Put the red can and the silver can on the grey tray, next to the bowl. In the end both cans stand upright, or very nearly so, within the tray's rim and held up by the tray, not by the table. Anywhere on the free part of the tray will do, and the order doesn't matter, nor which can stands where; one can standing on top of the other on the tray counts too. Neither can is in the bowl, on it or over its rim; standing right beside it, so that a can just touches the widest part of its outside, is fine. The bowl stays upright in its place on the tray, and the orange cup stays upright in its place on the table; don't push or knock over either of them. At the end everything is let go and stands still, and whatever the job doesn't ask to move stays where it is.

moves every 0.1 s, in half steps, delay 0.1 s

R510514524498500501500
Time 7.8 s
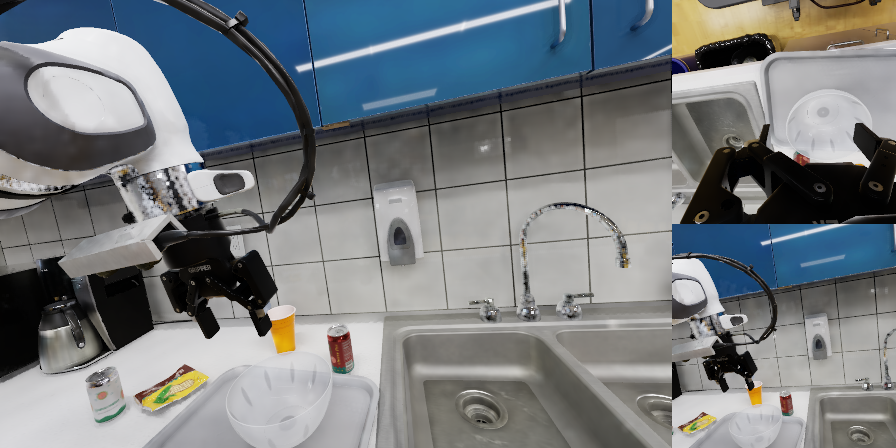C506 R463543334517598514407511536088e409453216

R519526547498500504500
R527536573496500505500
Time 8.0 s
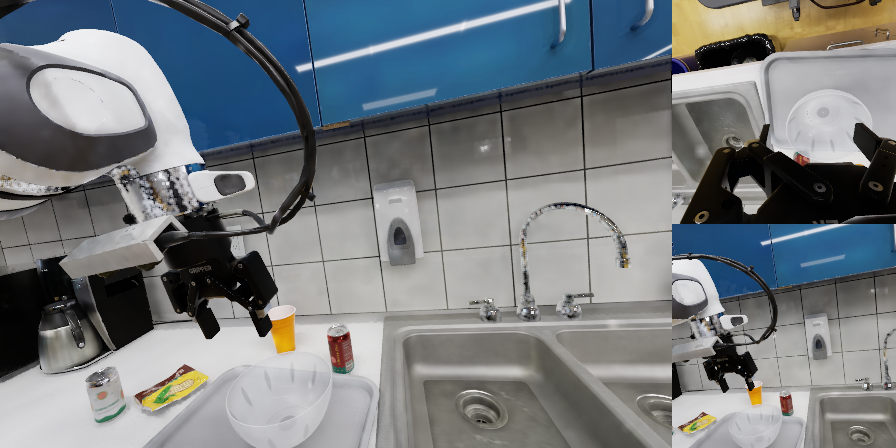C506 R463544335517598514407511536088e409452218

R534542589494502506500
R537544597493502509500
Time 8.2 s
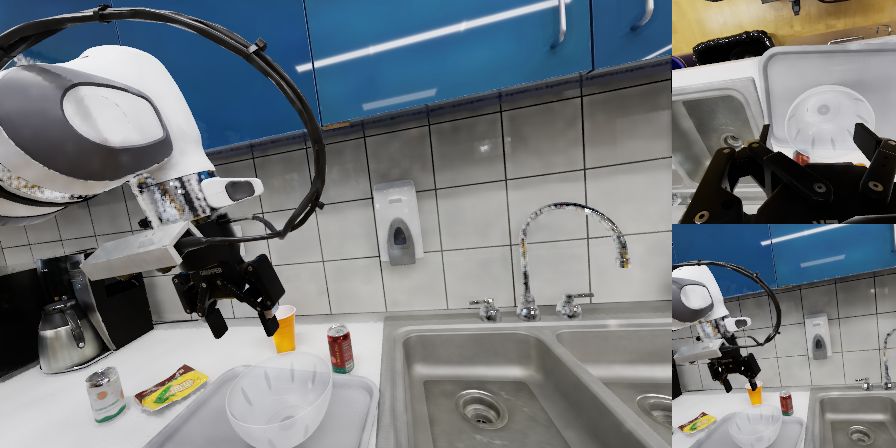C506 R465547340516598513407511535088e412449225

R537546601493502509500
R536548604494502510500
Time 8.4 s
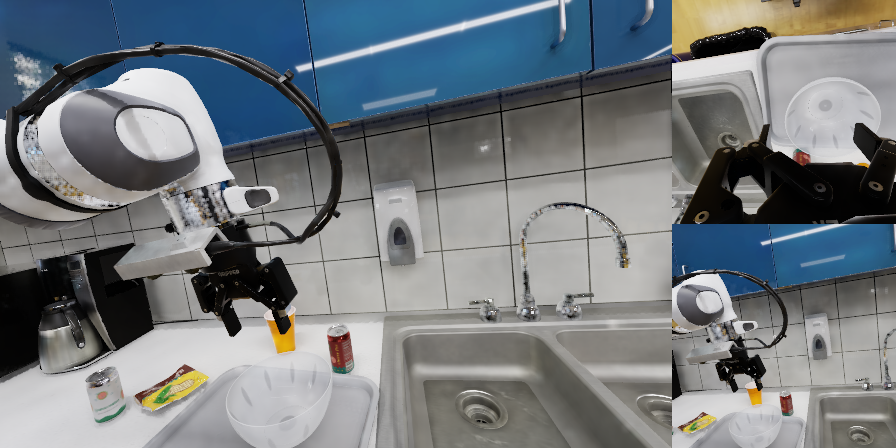C506 R468550346515598511407510536088e416445234

R535546602496502509500
R535546602495502508500
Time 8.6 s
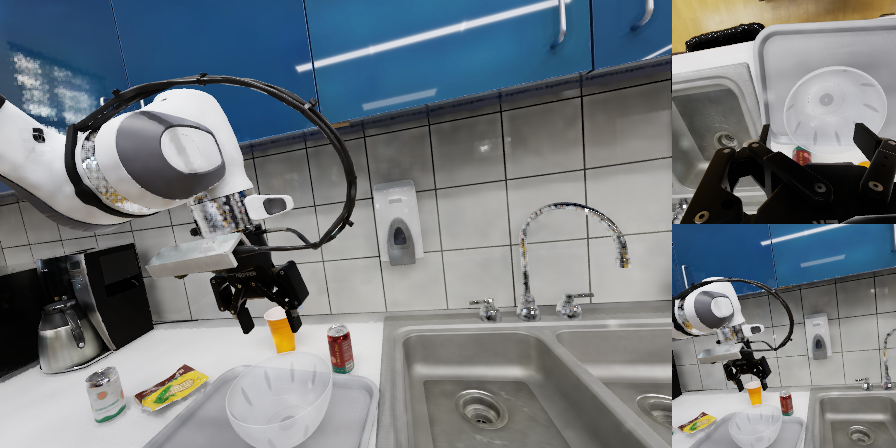C506 R470553352513599510407509536088e420443244

R536546600495502508500
R536546600495500508500
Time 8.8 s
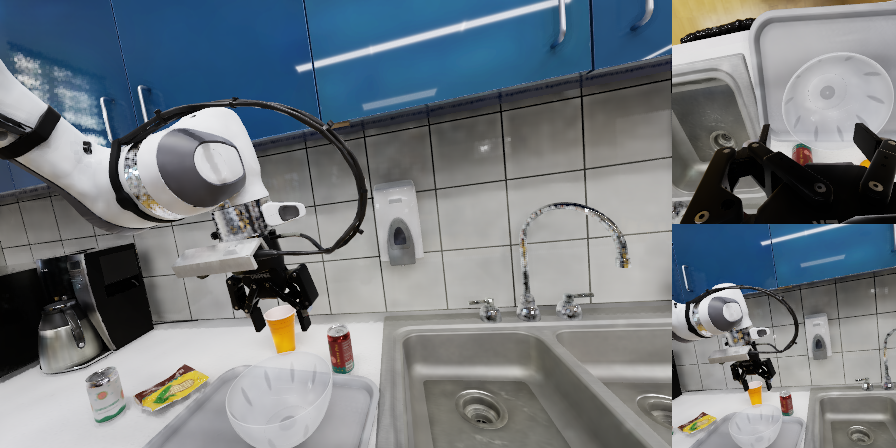C506 R473556358512599508407508537088e423442253

R536548600496500509500
R537548601496500509500
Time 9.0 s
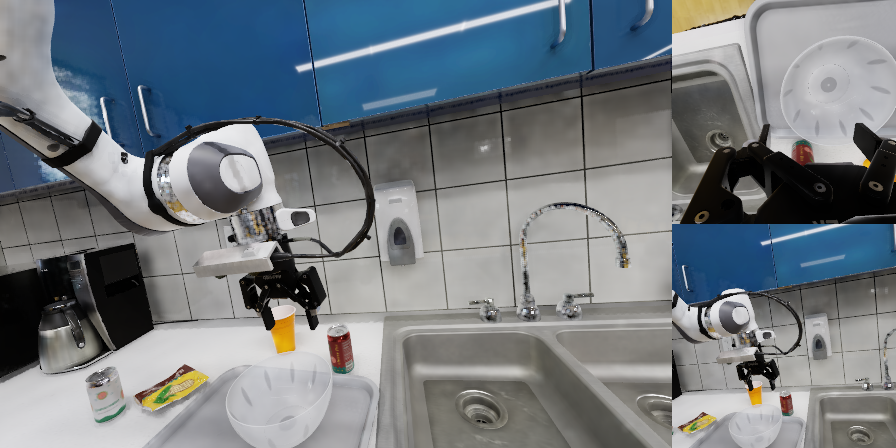C506 R475559365510599507407507537088e426442262

R537546601497500507500
R537546601497500507500
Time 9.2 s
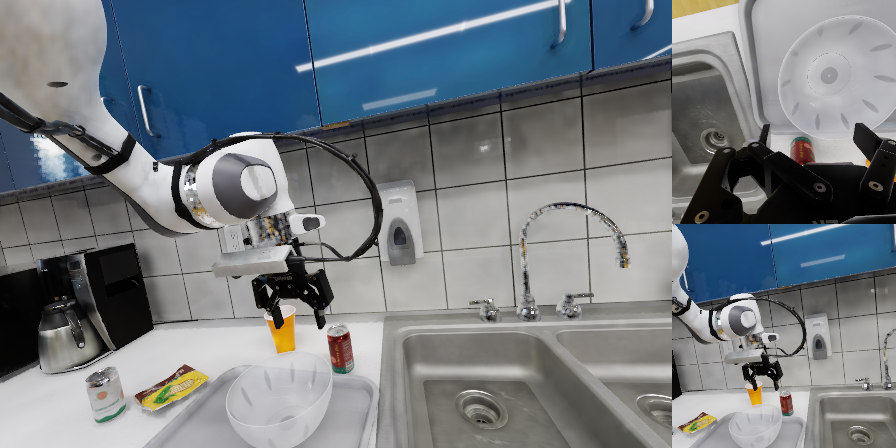C506 R477563371508600505408506538088e429444270

R537544601497500507500
R536544600495498508500
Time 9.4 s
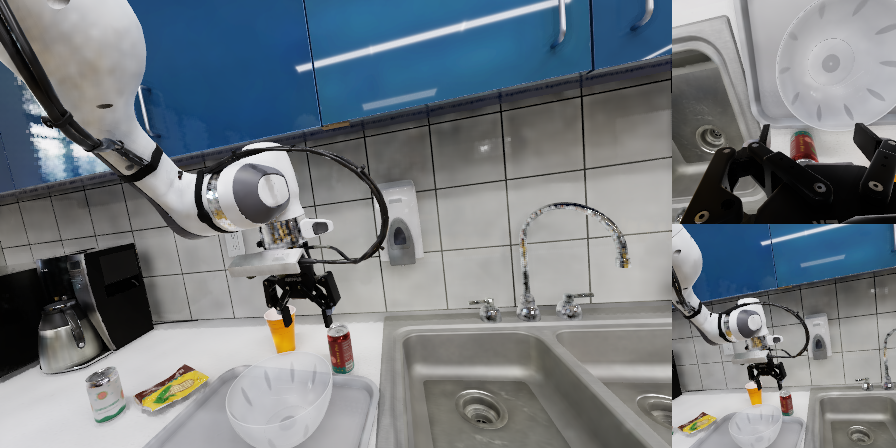C506 R480566379507600505408505538088e432446280

R538542599495498508500
R537540597493498509500
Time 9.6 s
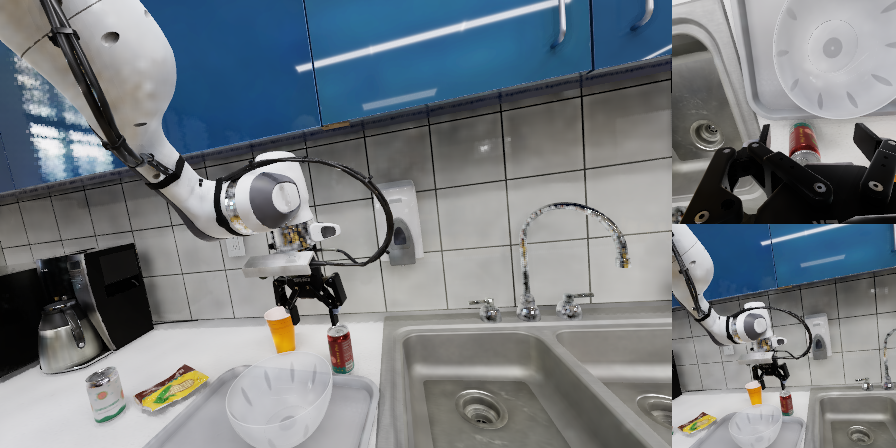C506 R482569385506600505408504538088e434448285

R533534592493500509500
R525524569493500509500
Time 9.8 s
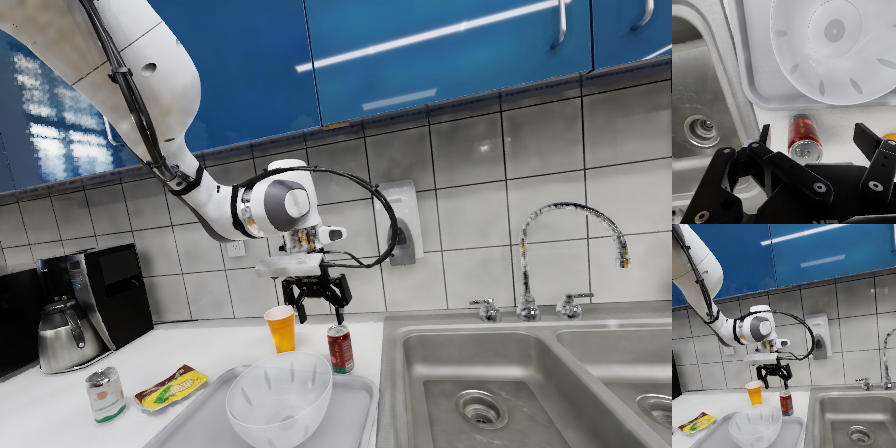C506 R485571391505600504408503538088e437452292

R521520559495500508500
R521514551495498508500
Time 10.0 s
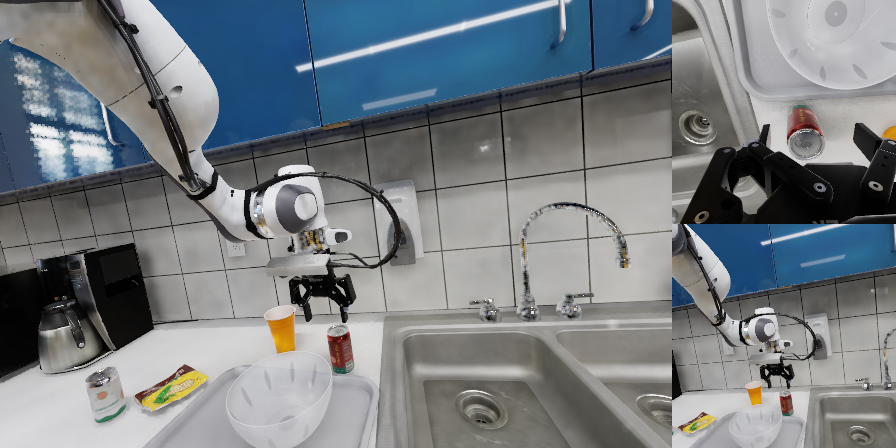C506 R486573396504600503408503538088e438455297

R518512545495498508500
R516510539497498507500
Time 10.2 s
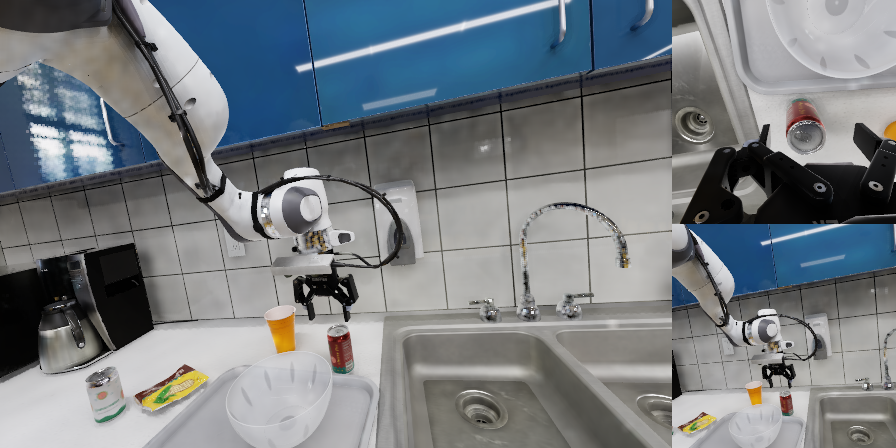C506 R488574399503600502408502538088e439457300

R513510534497500507500
R509508527497500507500
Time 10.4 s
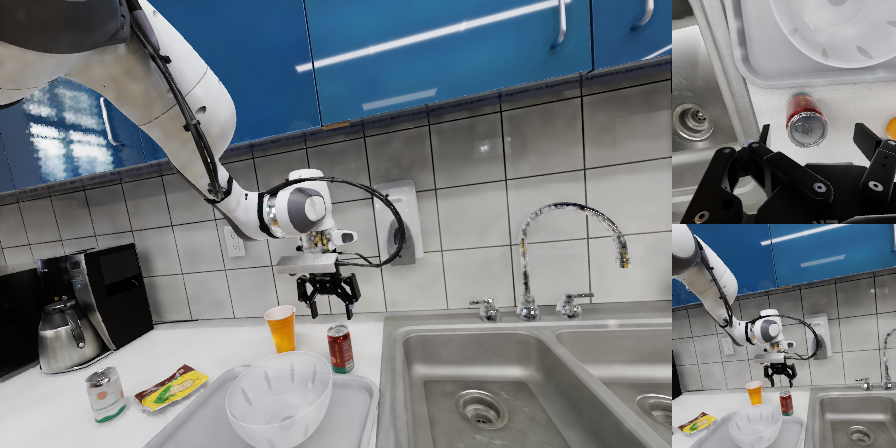C506 R489575402503600502408502538088e440459302

R507506524497500507500
R505506520497498507500
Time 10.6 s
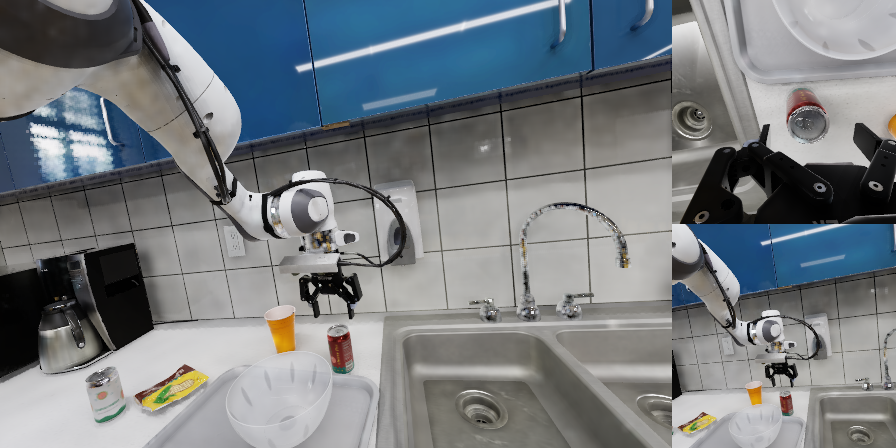C506 R490575403503600501408502538088e441460304

R505504520497498507500
R504506519497498507500
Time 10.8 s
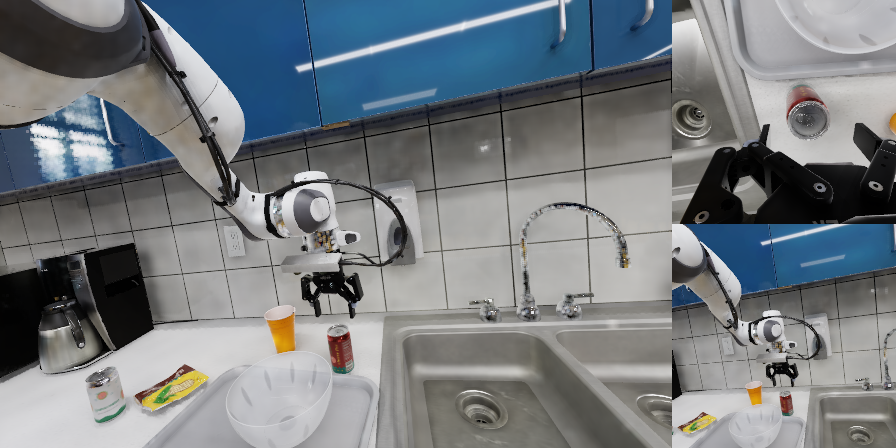C506 R490576405502600501408502538088e442461305

R501504513499498505500
R500502507
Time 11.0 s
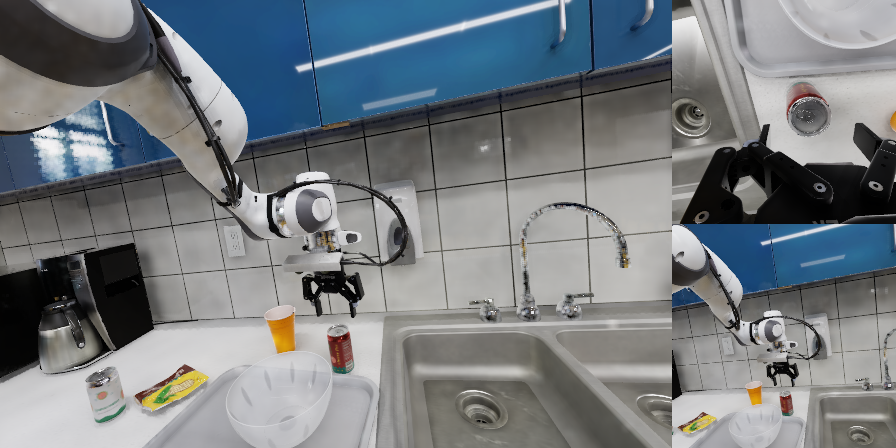C506 R491576406502600501408502538088e442462306

R498502504
hold
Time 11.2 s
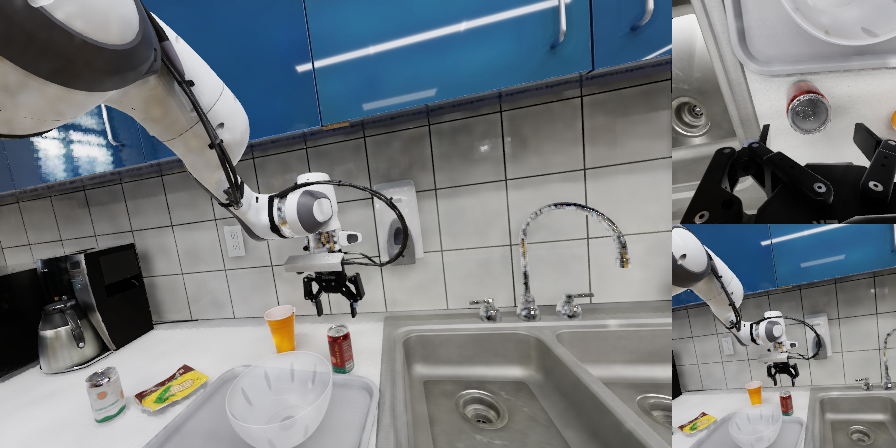C506 R491576406502600501408502538088e442463306

R496500500
R496500500
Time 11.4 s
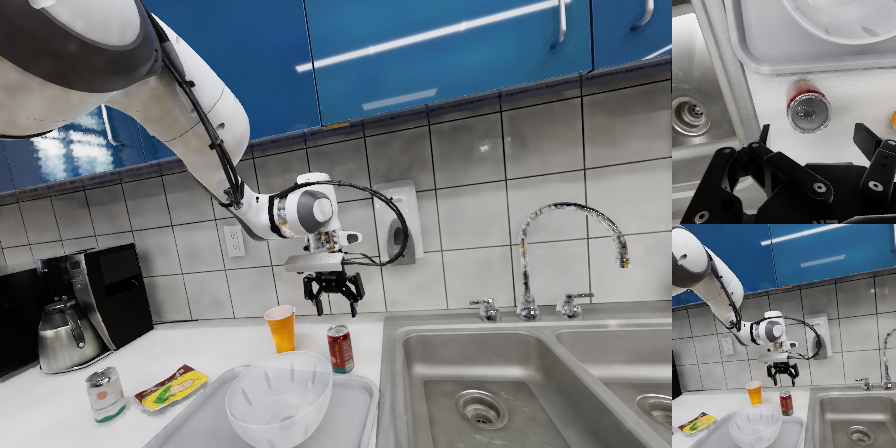C506 R491576406502600501408502538088e442463307

hold
hold
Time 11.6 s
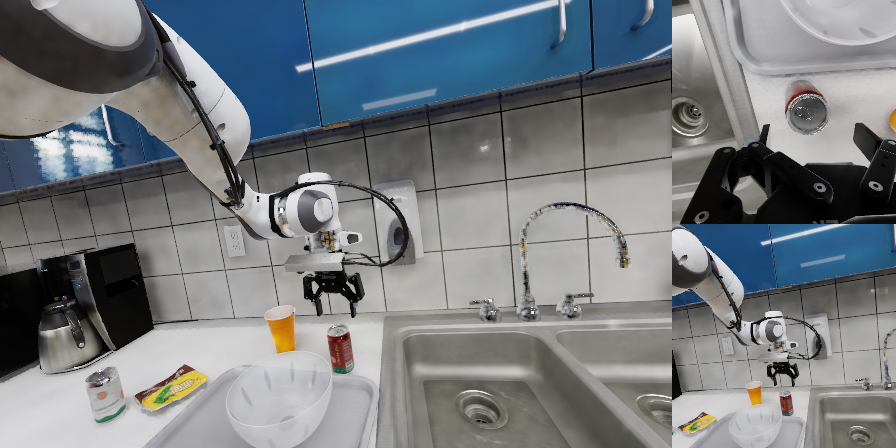C506 R491576406501600500407501538088e443463307

hold
hold
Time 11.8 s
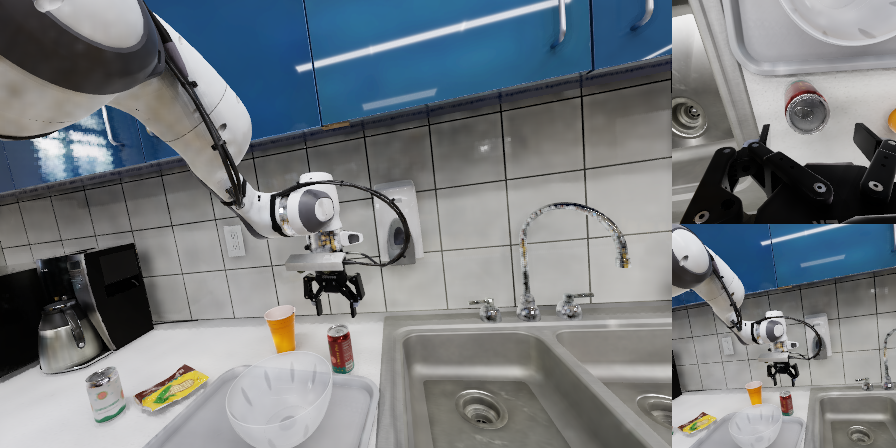C506 R491576406500600500407500537088e443463307

hold
hold
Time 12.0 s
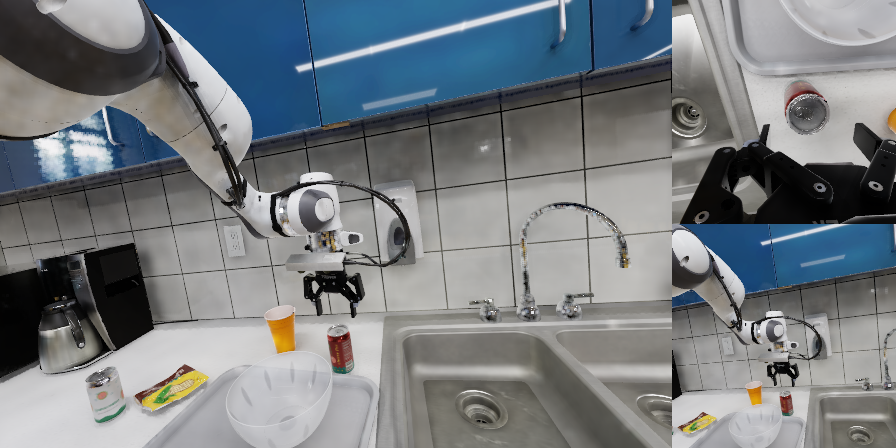C506 R491576407500600500407500537088e443463307

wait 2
R501524497
R500544496
R500558496
